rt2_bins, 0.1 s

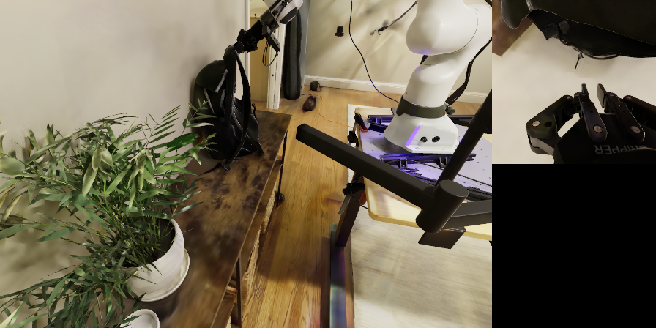R 710 -355 354, 75 20 -63, 37 67 64, 21. Camera 340 848 656, 20 -76 -62, -97 -26 0

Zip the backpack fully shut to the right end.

0 128 128 128 128 128 128 192
